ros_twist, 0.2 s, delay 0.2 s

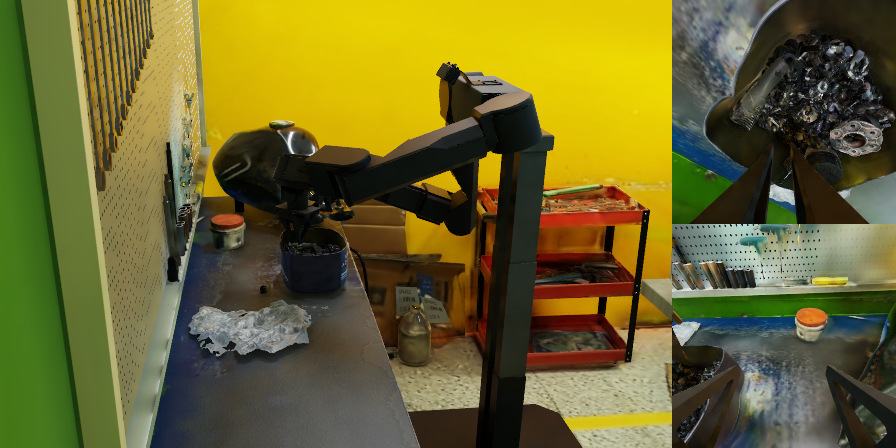R 443 -215 160, 94 3 -35, 2 -100 -3, 99. L 479 -34 116, 4 2 -100, -77 63 -1, 19. Camera 552 1791 824, -9 -94 -34, -100 10 0

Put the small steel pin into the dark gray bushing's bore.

right_twist: {linear: {x: 0.000, y: 0.000, z: 0.000}, angular: {x: 0.00, y: 0.00, z: 0.00}}
right_gripper: {position: 0.099}
left_twist: {linear: {x: -0.001, y: -0.001, z: -0.027}, angular: {x: 0.04, y: -0.08, z: -0.56}}
left_gripper: {position: 0.019}
